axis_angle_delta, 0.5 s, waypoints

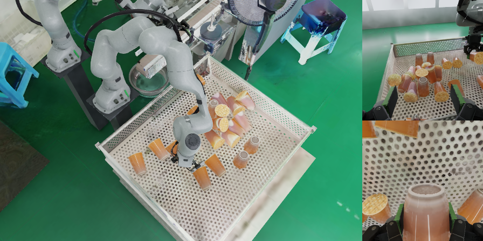R -48 -739 -32, 4 23 -97, -99 13 -1, 67. L 424 -356 204, -24 -95 -18, -97 24 0, 88. Camera -459 -1096 1399, 36 30 -88, 65 -76 0

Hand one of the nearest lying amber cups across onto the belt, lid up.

right position: 6.1 5.4 4.2; rotation: 0.96 -0.20 -0.17 8.1; gripper: 2.6
left position: 0.0 -0.2 -0.1; rotation: 0.76 -0.52 0.39 0.1; gripper: 8.7
